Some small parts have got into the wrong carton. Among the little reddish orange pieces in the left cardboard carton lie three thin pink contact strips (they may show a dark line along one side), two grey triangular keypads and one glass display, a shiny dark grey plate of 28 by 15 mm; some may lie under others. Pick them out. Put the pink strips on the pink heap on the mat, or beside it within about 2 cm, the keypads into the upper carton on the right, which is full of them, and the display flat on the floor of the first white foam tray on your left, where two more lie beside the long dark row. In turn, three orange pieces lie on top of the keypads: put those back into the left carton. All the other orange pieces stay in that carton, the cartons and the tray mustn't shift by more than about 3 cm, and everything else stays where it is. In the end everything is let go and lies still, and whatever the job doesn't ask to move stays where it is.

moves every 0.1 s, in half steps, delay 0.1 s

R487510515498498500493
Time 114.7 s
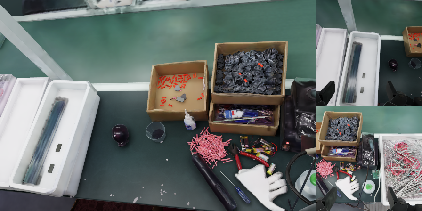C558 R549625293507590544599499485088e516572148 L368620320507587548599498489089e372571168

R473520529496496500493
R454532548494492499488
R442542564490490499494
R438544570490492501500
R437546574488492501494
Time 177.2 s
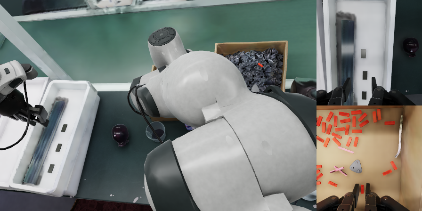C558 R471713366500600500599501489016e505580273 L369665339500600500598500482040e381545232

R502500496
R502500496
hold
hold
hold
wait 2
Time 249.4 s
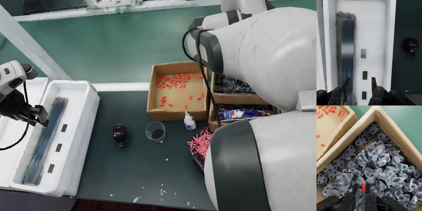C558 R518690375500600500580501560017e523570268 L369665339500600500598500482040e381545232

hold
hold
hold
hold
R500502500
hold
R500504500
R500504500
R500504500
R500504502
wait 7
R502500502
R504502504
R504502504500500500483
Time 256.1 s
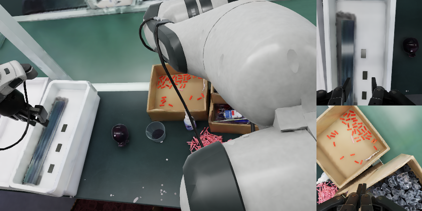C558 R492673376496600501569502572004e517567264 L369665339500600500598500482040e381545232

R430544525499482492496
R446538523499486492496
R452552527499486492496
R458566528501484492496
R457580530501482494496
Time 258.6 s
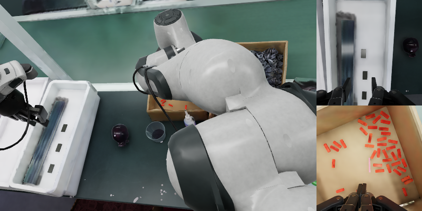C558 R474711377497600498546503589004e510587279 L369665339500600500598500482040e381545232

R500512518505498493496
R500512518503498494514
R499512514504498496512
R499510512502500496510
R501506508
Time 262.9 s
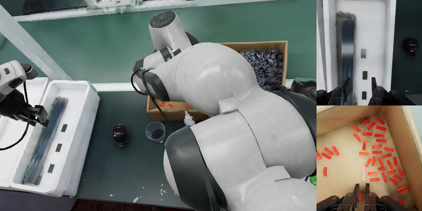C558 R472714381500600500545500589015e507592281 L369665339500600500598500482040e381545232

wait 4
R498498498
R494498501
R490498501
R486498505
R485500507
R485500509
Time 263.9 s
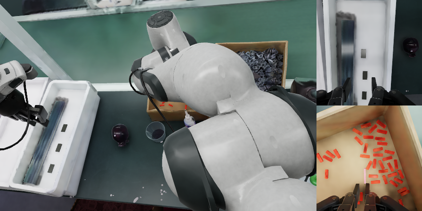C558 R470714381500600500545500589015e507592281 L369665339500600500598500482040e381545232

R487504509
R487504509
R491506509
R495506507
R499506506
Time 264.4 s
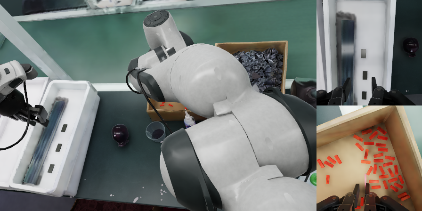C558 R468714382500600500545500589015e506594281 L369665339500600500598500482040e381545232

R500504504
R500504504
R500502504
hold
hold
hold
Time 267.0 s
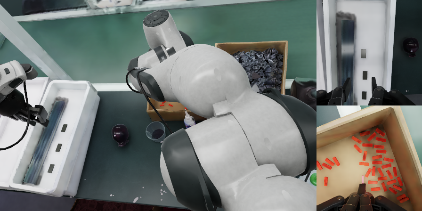C558 R468713383500600500545500589001e506594281 L369665339500600500598500482040e381545232

R507382491
R512360483
R518348476
R515384472
R509424469
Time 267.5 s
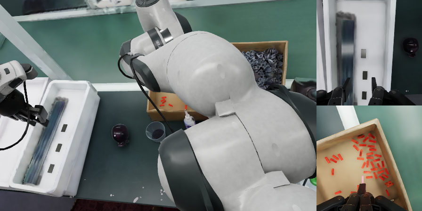C558 R470695386502600502546498589001e506588279 L369665339500600500598500482040e381545232

R505460465
R501482466496498504498
R499486468496498504498
R497482472496498504498
R498480476
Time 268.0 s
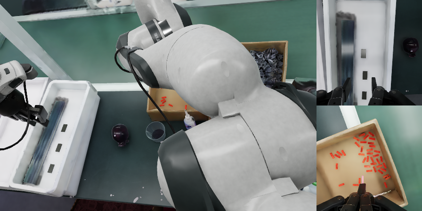C558 R470692384502600501546498589001e507584277 L369665339500600500598500482040e381545232

R500484480
R500494482
R499502488
R499508494
R498508500
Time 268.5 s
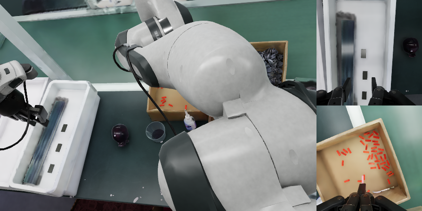C558 R471689381500600500545500589001e508581275 L369665339500600500598500482040e381545232

R499506506
R497502508
R497502510
R497502508
R499502508
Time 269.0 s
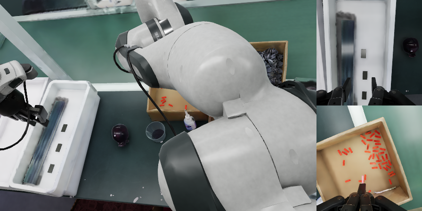C558 R470689381500600500545500589001e508581275 L369665339500600500598500482040e381545232

R499502506
R499502506
R499504506
R499504506
R499504506
R499502506
R498502504
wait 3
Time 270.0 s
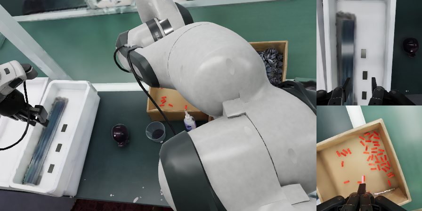C558 R470690382500600500545500589001e508581275 L369665339500600500598500482040e381545232

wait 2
R502480496
R502460496
R510434475
R519410450
R531414421
R542428396
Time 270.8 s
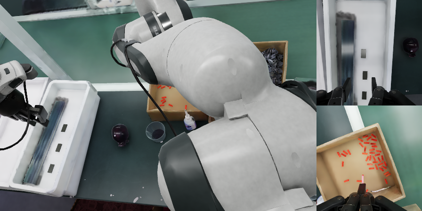C558 R471680381499600502545499589001e510576271 L369665339500600500598500482040e381545232

R551446377
R554468366
R554482366
R554490366
R542494394
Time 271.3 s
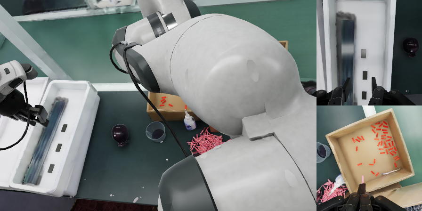C558 R477675366500600500545500589001e513564261 L369665339500600500598500482040e381545232

R542496394
R542500392
R547502383
R539500404
R541506402
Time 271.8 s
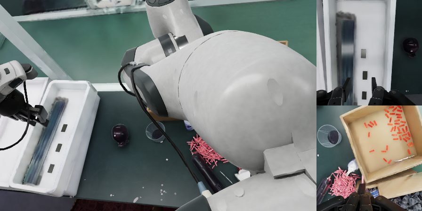C558 R483676352500600499545501589001e515556251 L369665339500600500598500482040e381545232

R541514400
R544522389
R546538389
R546548391
R545556397
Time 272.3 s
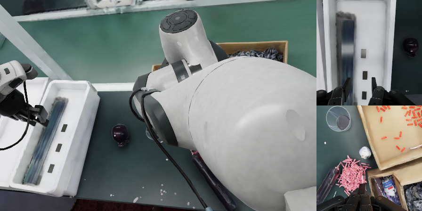C558 R488682339500600499545501589001e517552243 L369665339500600500598500482040e381545232

R538566410
R533574423
R528570437
R524568452
R521564466
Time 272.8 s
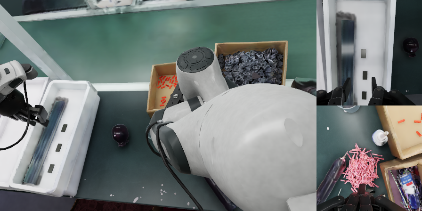C558 R492695328499600500546501589001e517552243 L369665339500600500598500482040e381545232

R520560474
R518548480
R518540482
R517534484
R517528484
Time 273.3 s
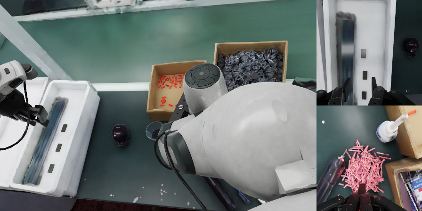C558 R493704326498600499546501589001e517554248 L369665339500600500598500482040e381545232

R515526485
R515524485
R513524485
R513524487
R513518487
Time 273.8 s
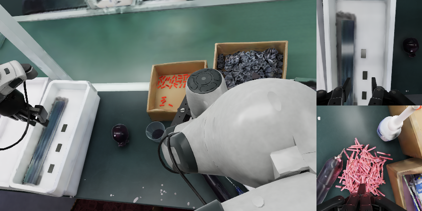C558 R493708326498600499545501589001e517556250 L369665339500600500598500482040e381545232

R511512487
R511508487
R511504487
R511502487
R511502487502502496514
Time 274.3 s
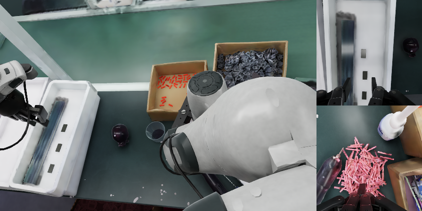C558 R493709326498600500545501589001e517557251 L369665339500600500598500482040e381545232

R509502487502502498512
R507502487502502498509
R503498492
R501496494
R500494498
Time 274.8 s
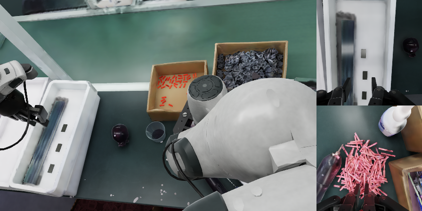C558 R494710325500600500546500589012e517557251 L369665339500600500598500482040e381545232

R500492500
R500492500
R500494498
R500496498
hold
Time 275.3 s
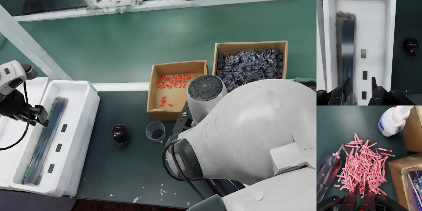C558 R494709325500600501546499589012e517556250 L369665339500600500598500482040e381545232

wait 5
R500482498
R500462498
R499424494498500500514
R499394488498500500514
R494372474498500502524
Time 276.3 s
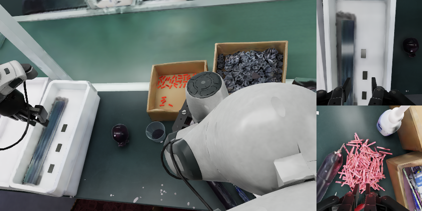C558 R495703325501600501546499589025e517553244 L369665339500600500598500482040e381545232

R490362463498498504515
R491374449498496504513
R493392442498496504505
R496432454
R495464468498496504500
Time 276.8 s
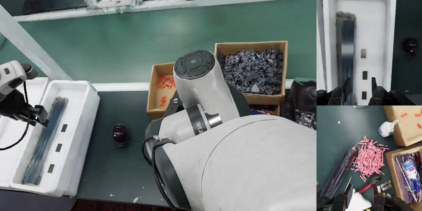C558 R494681319502600501547498588040e518547227 L369665339500600500598500482040e381545232

R494490480498496504500
R493502489497496506500
R491506493497496506500
R490504497497496506500
R492502501
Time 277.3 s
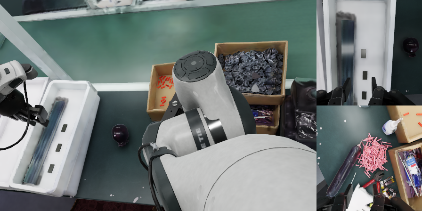C558 R494679317501600501546499589040e518545221 L369665339500600500598500482040e381545232

R496500502
hold
hold
hold
hold
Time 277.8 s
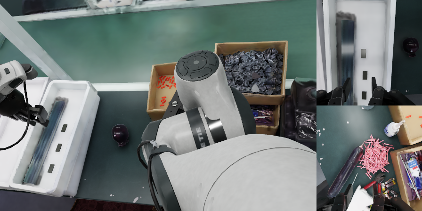C558 R494679317499600500545500589040e518545221 L369665339500600500598500482040e381545232

hold
hold
hold
hold
hold
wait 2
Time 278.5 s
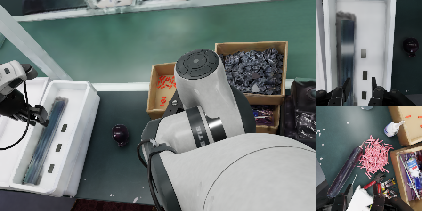C558 R494679317499600500545500589040e518545222 L369665339500600500598500482040e381545232

hold
hold
hold
hold
hold
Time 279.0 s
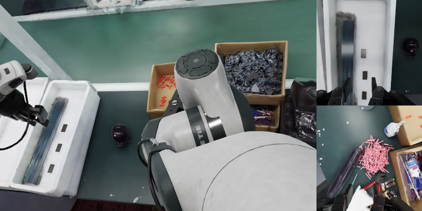C558 R493679317499600500545500589040e518545222 L369665339500600500598500482040e381545232

hold
hold
hold
hold
hold
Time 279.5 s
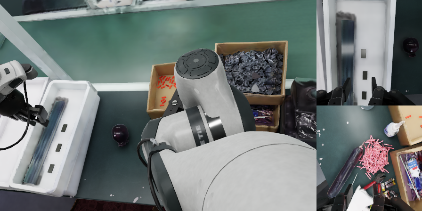C558 R493679317499600500545500589040e518545222 L369665339500600500598500482040e381545232

hold
hold
hold
hold
hold
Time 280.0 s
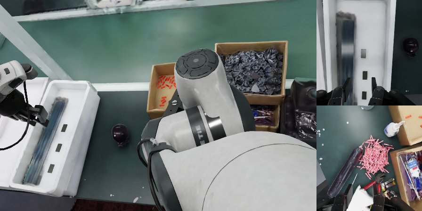C558 R493679317499600500545500589040e518545222 L369665339500600500598500482040e381545232

done
